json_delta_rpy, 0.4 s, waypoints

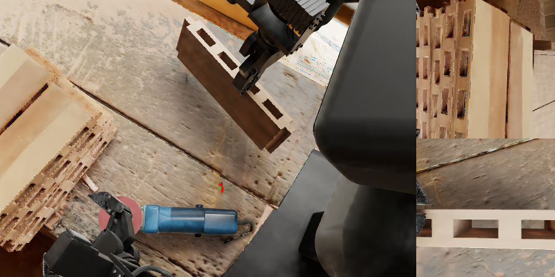R 238 -145 150, 12 29 -95, -35 -88 -32, 10. L 380 244 247, 81 -8 -58, -11 -99 -2, 108. Camera 168 147 915, 11 -20 -97, -88 -47 0

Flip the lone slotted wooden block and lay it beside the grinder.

{"right": {"position": {"x": -3.6, "y": 9.4, "z": 3.1}, "rotation": {"roll": -6.5, "pitch": 2.5, "yaw": 11.7}, "grip": 0.00}}
